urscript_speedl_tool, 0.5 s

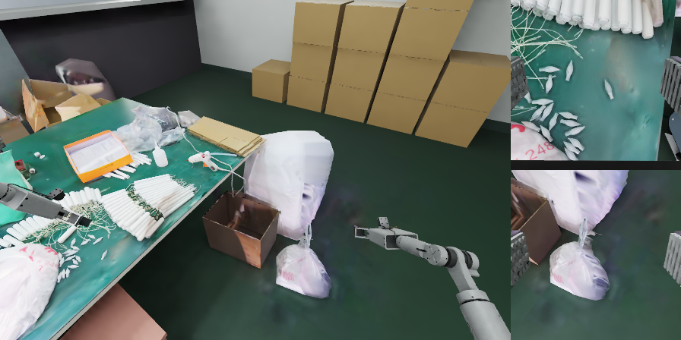R 411 730 555, -4 67 74, 100 2 3, 81. L -532 577 474, 17 90 40, 92 0 -40, 81. Base. Camera 755, 0 63 77, 100 0 0

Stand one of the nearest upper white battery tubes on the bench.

speedl(in_tool([0.000, 0.000, 0.000, 0.00, 0.00, 0.00]), a=5) # right
rq_move(0) # right
speedl(in_tool([0.000, 0.000, 0.000, 0.00, 0.00, 0.00]), a=5) # left
rq_move(0) # left
set_base([0.049, 0.002, -0.089])
